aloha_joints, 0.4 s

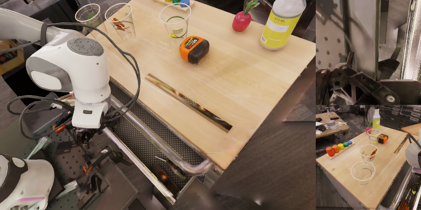R joints -90 -67 111 -156 75 106 35, 222 -25 -91, -45 1 -89, 89 1 -45, 87. Camera 320 -372 451, 20 46 -86, 71 -68 -20
[-1.570, -1.165, 1.932, -2.717, 1.307, 1.859, 0.603, 1.00]

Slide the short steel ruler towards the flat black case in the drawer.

[-1.627, -1.193, 1.960, -2.719, 1.328, 1.895, 0.528, 1.00]
